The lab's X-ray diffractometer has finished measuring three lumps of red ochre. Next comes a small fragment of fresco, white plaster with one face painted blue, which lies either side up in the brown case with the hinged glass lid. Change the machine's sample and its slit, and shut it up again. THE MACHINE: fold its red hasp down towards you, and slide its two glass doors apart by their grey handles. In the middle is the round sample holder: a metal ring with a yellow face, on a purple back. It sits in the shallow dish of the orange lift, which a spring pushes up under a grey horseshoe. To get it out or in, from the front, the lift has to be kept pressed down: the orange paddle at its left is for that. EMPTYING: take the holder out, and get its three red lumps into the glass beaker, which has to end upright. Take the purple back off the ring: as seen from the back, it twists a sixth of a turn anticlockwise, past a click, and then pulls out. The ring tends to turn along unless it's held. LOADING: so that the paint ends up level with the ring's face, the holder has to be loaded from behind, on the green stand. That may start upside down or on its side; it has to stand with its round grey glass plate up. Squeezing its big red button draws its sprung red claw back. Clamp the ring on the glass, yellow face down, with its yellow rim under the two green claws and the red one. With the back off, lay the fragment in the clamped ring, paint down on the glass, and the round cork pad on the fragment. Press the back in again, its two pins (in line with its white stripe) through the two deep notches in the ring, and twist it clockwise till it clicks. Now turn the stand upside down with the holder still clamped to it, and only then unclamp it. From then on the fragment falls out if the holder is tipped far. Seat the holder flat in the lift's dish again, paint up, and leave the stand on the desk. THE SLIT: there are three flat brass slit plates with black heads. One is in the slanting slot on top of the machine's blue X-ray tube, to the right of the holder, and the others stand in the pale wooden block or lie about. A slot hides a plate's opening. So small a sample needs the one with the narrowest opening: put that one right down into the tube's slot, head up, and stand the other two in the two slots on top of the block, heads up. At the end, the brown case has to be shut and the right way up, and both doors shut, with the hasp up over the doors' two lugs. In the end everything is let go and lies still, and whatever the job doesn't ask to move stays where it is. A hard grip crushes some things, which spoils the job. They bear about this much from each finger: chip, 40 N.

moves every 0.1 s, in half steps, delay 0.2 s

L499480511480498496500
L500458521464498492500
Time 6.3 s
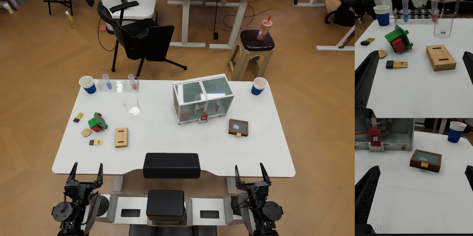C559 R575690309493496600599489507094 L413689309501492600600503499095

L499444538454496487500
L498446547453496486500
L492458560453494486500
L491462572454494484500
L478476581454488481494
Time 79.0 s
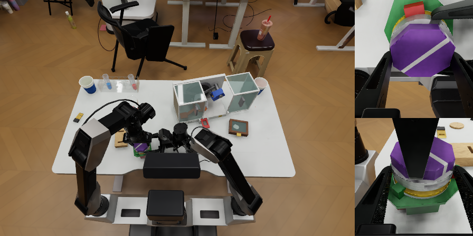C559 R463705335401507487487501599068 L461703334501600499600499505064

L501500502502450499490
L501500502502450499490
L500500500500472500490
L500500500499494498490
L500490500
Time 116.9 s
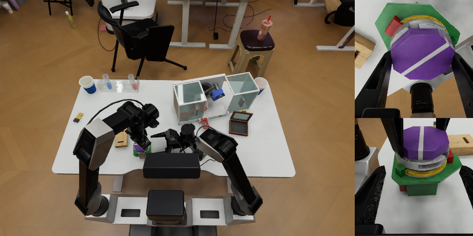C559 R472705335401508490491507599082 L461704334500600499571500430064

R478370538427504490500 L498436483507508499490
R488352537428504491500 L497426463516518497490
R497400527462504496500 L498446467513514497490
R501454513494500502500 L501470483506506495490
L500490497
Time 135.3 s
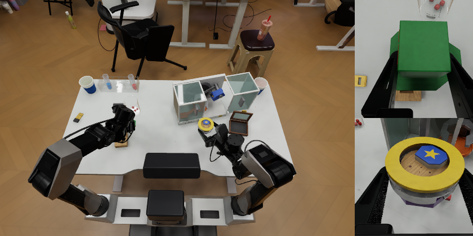C559 R536694357449518584585500552072 L436692361479565573598513516049

R563538562497528497490 L369556548514430504490
R536524541499516498490 L376556556521436500490
R515512517499508498490 L384556559526440496490
R503496503 L424558535514462498490
R501496502 L464556513501484502490
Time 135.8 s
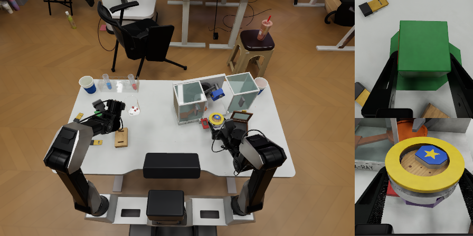C559 R549702368467522592594499534072 L406702374440554559572504569049

R500496500 L490544498
L495538494
L495526491
L495514491
L495506494497498503534
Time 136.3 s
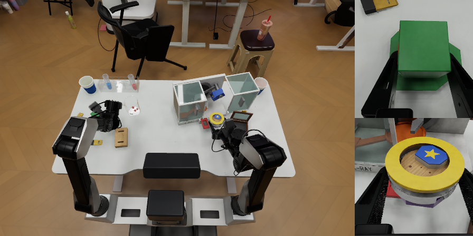C559 R549701368467521592594499534072 L399712378434552554563500577049

L495504494498498501534
L495506494497498500524
L496510493496500501506
L498510494
L499508496
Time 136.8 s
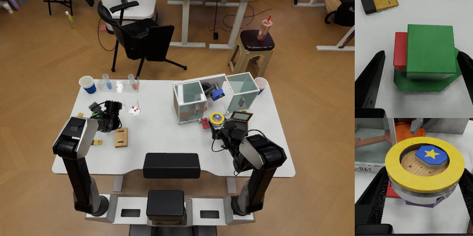C559 R549701368468521592594499533072 L399712378434551554563498578082

L499506496
L500504497
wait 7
L525480480
L549462459
L558446457497504508500
L548442466493506514500
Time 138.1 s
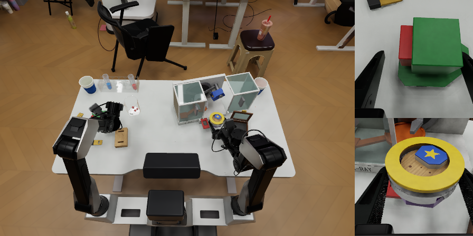C559 R549701368468521592594499533072 L401712375433552552562501579082

L544434504488516529500
L543422540484526543500
L564416564497528530493
L583418568506528513493
L596412564515530502492
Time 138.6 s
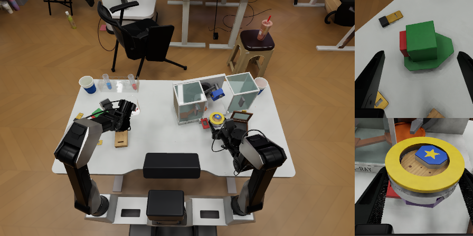C559 R549701368468521592594499533072 L411696374429542556568523570081

L600412556519530497500
L603412548520530493494
L606410542520530490500
L610410531521530487494
L612410524522530486500
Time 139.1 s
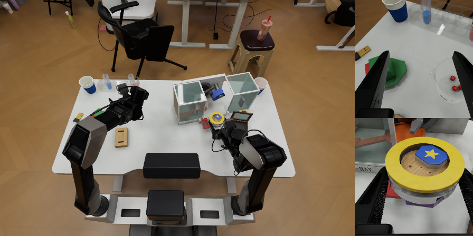C559 R549701368468521592594499533072 L434676387444533576583519553070

L613410513522530486495
L614410506522530486500
L615414495521532484495
L617416488522532483500
L621424477520530483494
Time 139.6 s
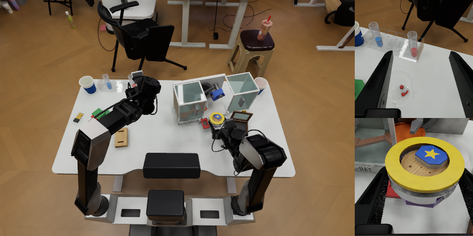C559 R549701368468521592594499533072 L460656391468524592595503532062

L622432470520530483500
L627452460515532484494
L629468453512530484500
L627500447505526488495
L624524444501522489500
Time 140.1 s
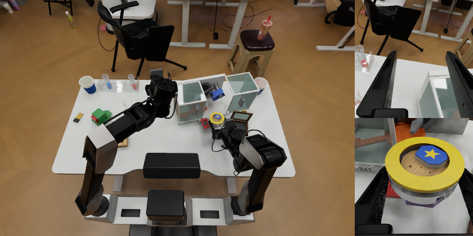C559 R549701368468521592594499533072 L489641385495512599599487506054

L608560448495516497494
L597580450492510499500
L577602454490504506494
L565616456488500511500
L547624459488496516495
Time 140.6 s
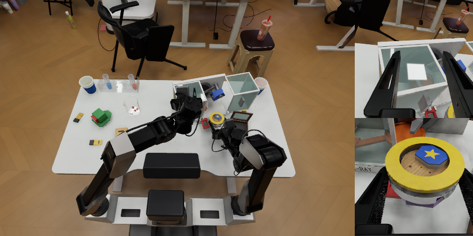C559 R549701368468521592594499533072 L515652373510514599598482493046

L534630460489494521500
L517634461490492522494
L505636461490492525500
L502584475495496518500
L502532490498500507500
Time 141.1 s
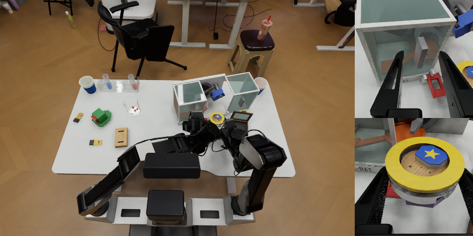C559 R549701368468521592594499533072 L523682364502523597600494500038

L499496498
L500488500
L500492500
hold
hold
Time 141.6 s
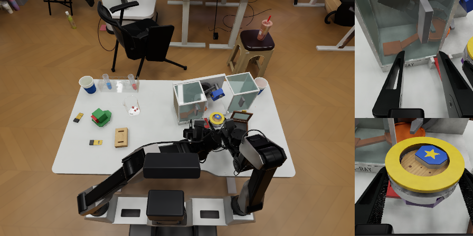C559 R549701368468521592594499533072 L524690361500526597600500500036

L507498526502502499500
L514500552500504497500
L504502563
L495502558
L487498540
L481496527
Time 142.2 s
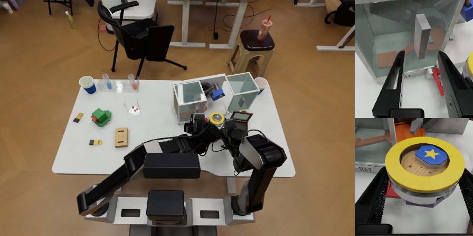C559 R549701368468521592594499533072 L525690369502526597600499499036

L465500509502496499500
L454502496500492500500
L430502484498486501500
L412500482498484501500
L402500482500484503500
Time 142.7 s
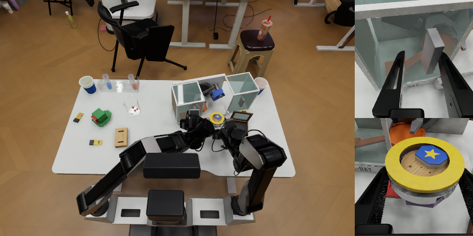C559 R549701368468521592594499533072 L519690372500525597600497501036

L399502482500482503500
L406502484500482503500
L414502487500484503500
L434504491500488503500
L445504495500490503500
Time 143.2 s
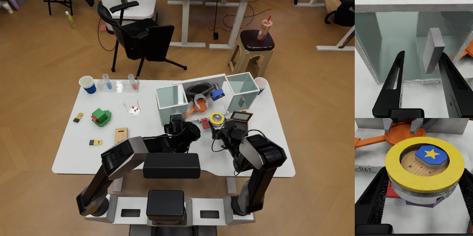C559 R549701368468521592594499533072 L499690367488525596599497513036

L467502499500492503500
L483502502
L491500502
L493502504
L493502504
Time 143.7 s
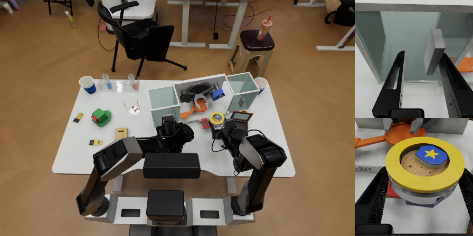C559 R549701368468521592594499533072 L491690366483525595598497519036

L493502504
L493502504
L494500502
L494500502
L494500502
L495500504
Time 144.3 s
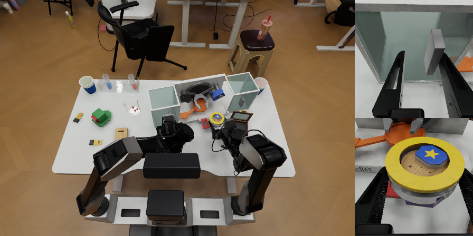C559 R549701368468521592594499533072 L491690366483525595598498518036

L497500503
L496500501
L496500501
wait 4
R471500504501500502490 L508500501500502500500
R441500506503500503490 L520500498
R446500505 L529500466500504500500
R470498502 L535502434499506498500
R494498502 L543510428498504483500
R498496504 L547516435499502469500
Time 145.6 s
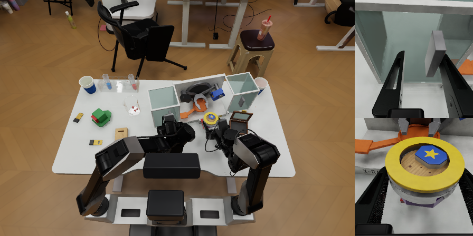C559 R542702368467520592594499534072 L491690365480524595598496522037

R498496504 L552518462501498446491
R498498504 L554524477502492432491
L558524484502490426489
L559522485503488428494
L560516490502488426491
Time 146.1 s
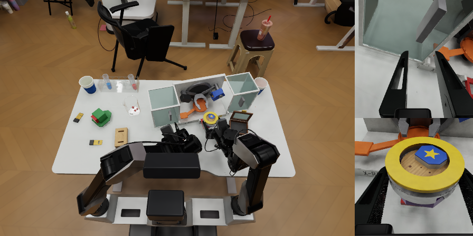C559 R542701369467520592594499534072 L497694357481529594585458531027

L563514493500488428494
L558512502500484428491
L556512509500484428494
L550514520499482429493
L543512531499482429500
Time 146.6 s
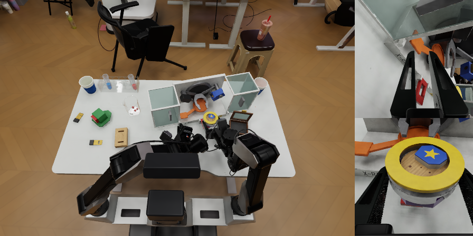C559 R542701369467520592594499533072 L505698359484536592536415539014

L535510543498482428491
L532510549496480426493
L528504529499490456500
L525500504500502484500
L525498486499508496500
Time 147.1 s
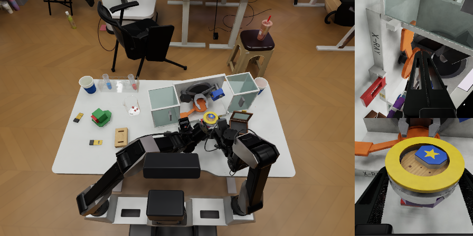C559 R542701369467520592594499533072 L509702370487544589474412540000

L528496483499510496500
L528498483499510496500
L528496483499508496500
L519498486499506498500
L512498492
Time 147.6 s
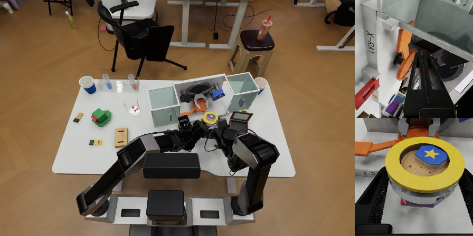C559 R542701369467520592594499533072 L510702371489545589471413540000

L505500496
hold
hold
L502510517
L502522538
L500532551501500502500
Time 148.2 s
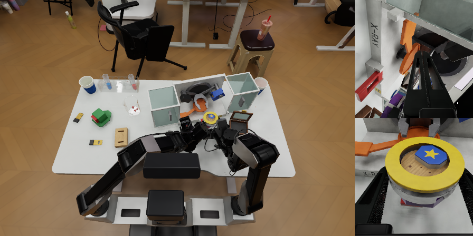C559 R542701369467520592594499533072 L512702370491545589472413541000

L492538558
R498508504497500500490 L495536539
R497516508 L497532524
R495522512496500498490 L499532511
R495524512494500500490 L498536504
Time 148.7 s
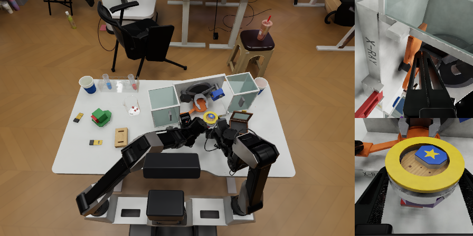C559 R542702369467520592594499533072 L512709380491545589473413541000

R495522512 L497546500
R494522511496500498490 L496554498497502505500
R493522514495500497490 L493552498495502507500
R493520514 L495544497494502508500
R497514508 L495536497494502508500
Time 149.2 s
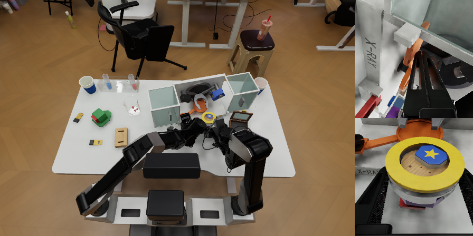C559 R541707372468523592594500533072 L513711381493541591469413537000

R498508501 L495534497494502508500
L493534495492500507500
L493534495492500507500
L495530497494502508500
L497518497
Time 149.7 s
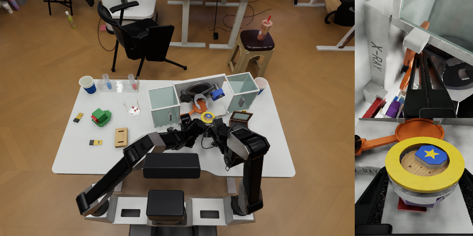C559 R540709374468525592594500533072 L513713381493542591470412538000

L497512497
L496508498
L496508498
L499506498
L499506498
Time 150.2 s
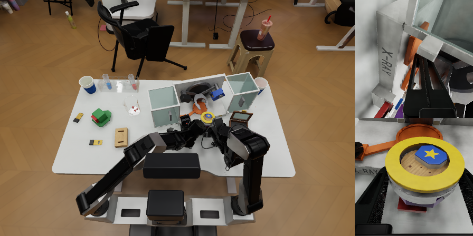C559 R540709374468525592594500533072 L513715381493543590472413539000

L499506498
L499506498
L499506498
L499506498
L497506500
L497506500
L499506498
R496502511 L499506498
R492504521501498502490 L499506498
R487504530 L499506498
R487506533503498500490 L499506498
R485504540507498502490 L497506500
R483504544507498502490 L497506500
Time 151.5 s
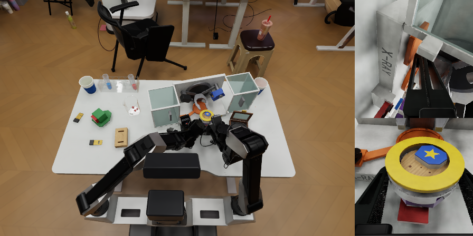C559 R538709377468523592594500533072 L513715381493543590471413539000

R483504547507500502490 L499506498
R484500549508500503490 L499506498
R484502546505500503490 L499506498
R486502544505500503490 L499506498
R490500538 L497506500
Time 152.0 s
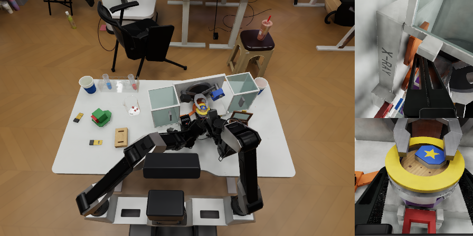C559 R534709388467517593594500534072 L513715381493543590471413539000

R494502529 L497506500
R496502525 L499506498
R494500527 L499506498
R497502518 L499506498
R499502508 L499506498
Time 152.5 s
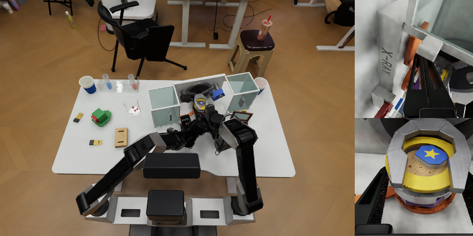C559 R532709395467515593594500534072 L513715381493543590471413539000

L499506498
L497506500
L497506500
L499506498
L499506498
L499506498
L499506498
L499506498
L497506500
L497506500
L499506498
R504498499 L499506498
R506498498 L499506498
R506498498 L499506498
R503498497 L499506498
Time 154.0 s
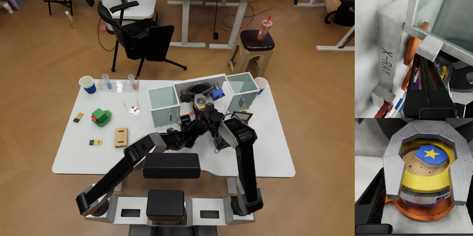C559 R532709397466515593594500534072 L513715381493543590471413539000

L497506500
L497506500
L499506498
L499506498
L499506498
L499506498
L499506498
L497506500
L497506500
L499506498
L499506498
L499500498
L499494498
L499490498
L499484498
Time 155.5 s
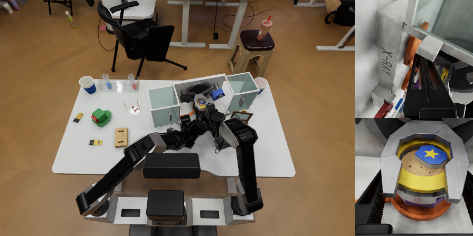C559 R532709396466515593594500534072 L513715381492543590472413540000

L500480500
L501476502
R499500498500500500517 L501480502
R499500498500500500517 L501486502
R499502498500500500513 L501490502
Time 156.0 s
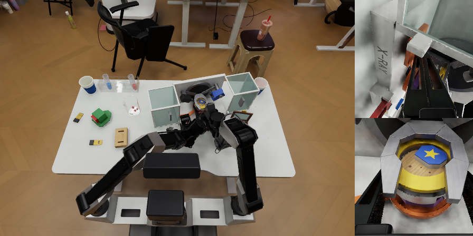C559 R532709396466515593594500534073 L513713380492544589473413541000

R499512498 L503484503
R499510498 L503484503
R500508500 L503484503
R500506500 L503486503
R500506500 L503486503
L501490502
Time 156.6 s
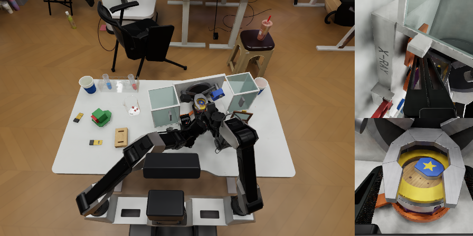C559 R532707396466513593594500534087 L513713380492545589474413541000

L501494502
L501496502
L501488502
L500480500
L501470489
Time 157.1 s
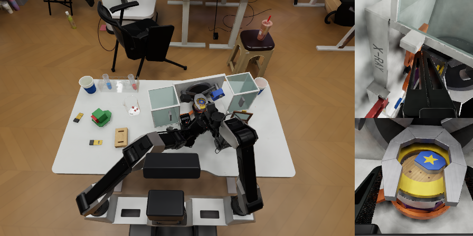C559 R532708396466513593594500534087 L513712380492544589473413540000

L503464476
R504496478 L506454458
R510494454496500498500 L511446443
R518494436495500497500 L510454460505500496500
R520484432496500498500 L504472483
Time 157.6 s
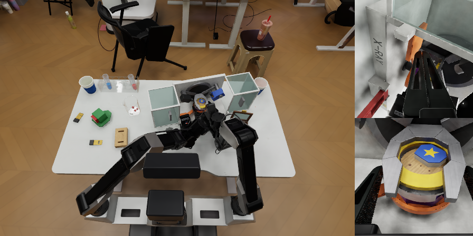C559 R533708395466514593594500534087 L512708376491546589475413542000

R526484424493500498500 L500488497
R531480417492500497500 L498490501
R520482447 L498488501
R508490479 L497488503
R502502496 L500490503
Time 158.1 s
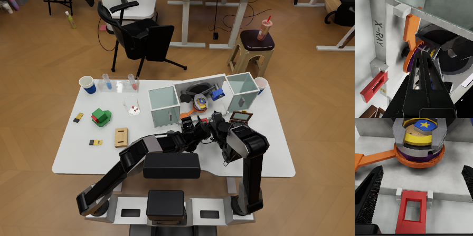C559 R539705378467519592594500534087 L514704371492545589474413542000

L500492503
L500494500
hold
hold
hold
hold
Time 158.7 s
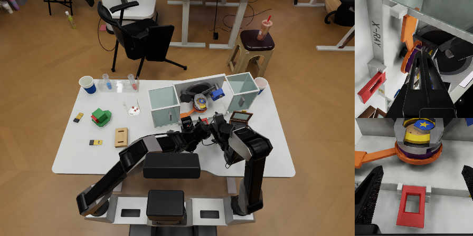C559 R540704377467520592594500534087 L514703371492544589474413541000

hold
R533476489491512505486 L505514466498514525500
R568450478481524509486 L510528433497528551500
R590414472485532513477 L505532418494536563500
R597400474490536516484 L496528423494536563500
R595404478490536516477 L475514447496532565500
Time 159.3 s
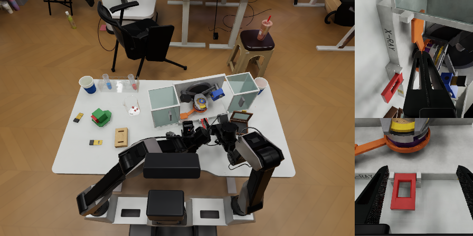C559 R547702373475530592597506524071 L514706365492544590499410544000

R593402482489536515484 L463506461496530565500
R590410496485532510477 L450494477496526565500
R587418509481530506484 L444486488496526565500
R582452532470522497477 L438472499497526564500
R575484546460514490484 L435464504499524565500
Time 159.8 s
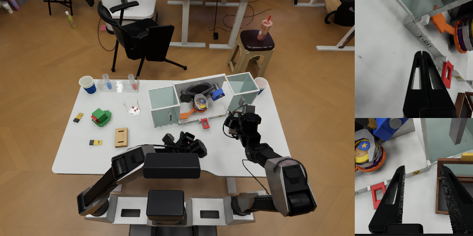C559 R569683368498543590598517493035 L507708354492543590561430538000

R567540555447504485477 L437452507503520564500
R563576557439496485484 L445446503506520564500
R539558538460496490500 L458440492511520565500
R517522520487500498500 L470436481516520563500
R503492503 L487464485509512535500
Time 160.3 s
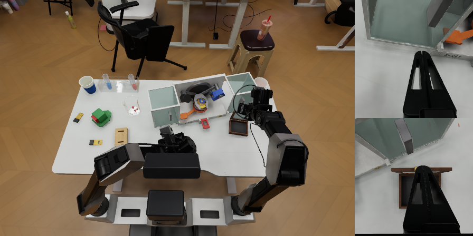C559 R585688378510574566599501484000 L493698354487534593596480520000

R501490502 L499490490504506507500
hold
L499504498
hold
hold
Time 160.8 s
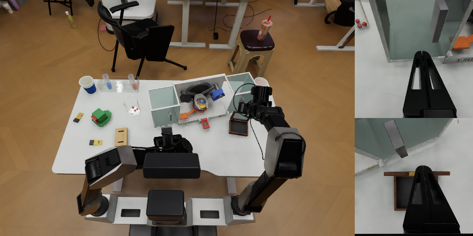C559 R586689379511576564599500484000 L490691353488526596599499513000

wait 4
R501520513 L497500527
R501540523 L492498552
R499550514 L486496569
R498556494493498501500 L486500569500500500500
R491540463491498502500 L504500547499504498500
R488526438490500501500 L518500527500504497500
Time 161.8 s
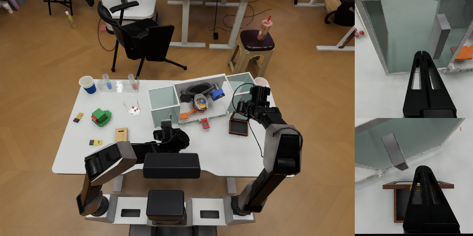C559 R586694383510575566599500484000 L489690361489526596599501511000

R485522425486500502500 L532498515502506499500
R481530424481500503500 L539498511502508499500
R481540429479500503500 L542498508502508499500
R482548434476500503500 L545498509500510497500
R485560444476500503500 L546498507500510497500
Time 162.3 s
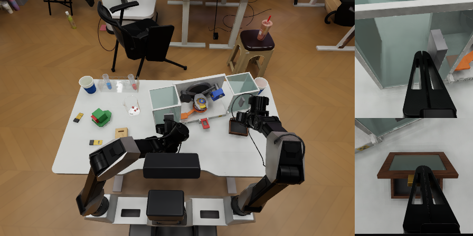C559 R584700370509580559599501484000 L493691367492526596600501508000

R488566452477498504500 L543498507500510497500
R491560465481498503500 L539498505500508497500
R496552477487500501500 L535498504500508497500
R497538487494500500500 L532498504499508498500
R495534488 L530498503499506498500
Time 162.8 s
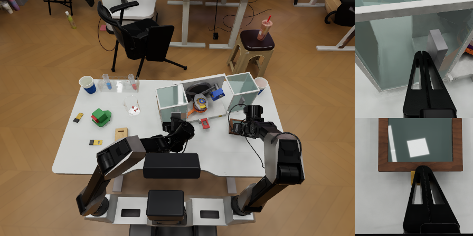C559 R582712360507589545599500484000 L501691370498526597600501502000

R495522491 L520498501
R496512493 L511498498
R498504494 L506498471
R497504497 L505498445502500499500
R499504496 L505498427
